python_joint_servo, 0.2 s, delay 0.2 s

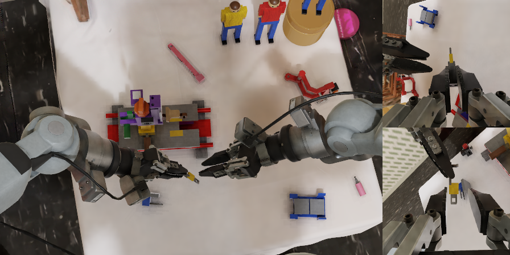R joints -3 28 -83 100 79 1 -29, 307 -48 167, 6 85 -52, 75 -38 -54, 27. L joints -3 -44 75 -96 27 -37 20, 313 -1 160, -19 -69 -70, -17 72 -67, 8. Camera 107 33 1359, 23 -6 -97, -25 -97 0
right.servo_j([-0.052, 0.490, -1.450, 1.739, 1.371, 0.015, -0.500])
right.gripper.move(0.027)
left.servo_j([-0.046, -0.760, 1.308, -1.670, 0.472, -0.650, 0.343])
left.gripper.move(0.008)

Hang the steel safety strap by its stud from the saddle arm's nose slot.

right.gripper.move(0.026)
left.servo_j([-0.088, -0.779, 1.343, -1.667, 0.506, -0.655, 0.323])
left.gripper.move(0.000)
